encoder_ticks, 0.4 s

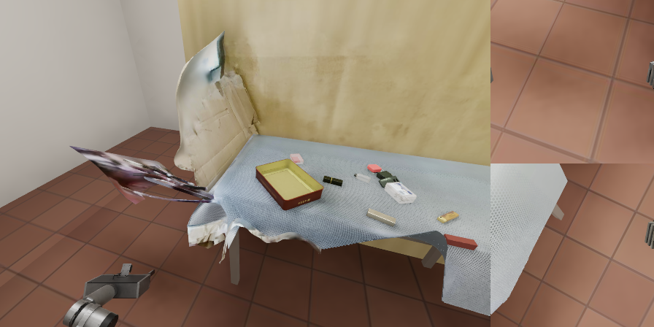R joints 151 -35 -46 -93 -26 135 -10, 292 -838 163, 17 -41 -90, -98 -16 -12, 92. L joints -79 -88 103 -100 17 44 -21, 589 395 -228, 73 2 -69, 2 -100 -1, 92. Torso joints 400. Base. Head 0 32. Camera 135 -2 539, 85 1 -53, 1 -100 0
3771,1649,1526,995,1749,3581,1931,92,1148,1042,3225,915,2239,2549,1807,92,400,0,0,2048,2048,2410

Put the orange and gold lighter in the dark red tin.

3771,1649,1526,995,1749,3581,1931,92,1148,1042,3225,915,2239,2549,1807,92,400,19,6,2074,2048,2410
